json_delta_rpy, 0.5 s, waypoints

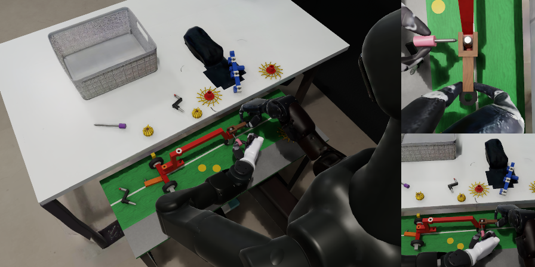R 474 -96 -38, -3 30 -95, 100 1 -3, 13, tips 1 92 166, -1 127 181, -14 93 121, -32 100 124, -51 106 119. L 418 -37 -38, 93 5 -37, -7 -95 -29, 13, tips -3 104 161, -4 143 167, 12 111 112, 28 109 113, 48 110 110. Camera -14 345 882, 48 -26 -84, -47 -88 0

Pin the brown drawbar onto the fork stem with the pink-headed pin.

{"right": {"position": {"x": 0.1, "y": -0.5, "z": 0.1}, "rotation": {"roll": -0.2, "pitch": -0.2, "yaw": -0.1}, "grip": 0.00, "thumb": {"thumb_x": 0.0, "thumb_y": -0.2, "thumb_z": 0.1}, "index": {"index_x": 0.0, "index_y": 0.1, "index_z": 0.0}}, "left": {"position": {"x": 7.2, "y": -0.5, "z": 0.0}, "rotation": {"roll": -0.2, "pitch": 0.0, "yaw": -0.2}, "grip": 0.00, "thumb": {"thumb_x": 0.0, "thumb_y": -0.4, "thumb_z": 0.1}, "middle": {"middle_x": 0.0, "middle_y": 0.0, "middle_z": -0.1}, "little": {"little_x": 0.0, "little_y": 0.0, "little_z": -0.1}}}
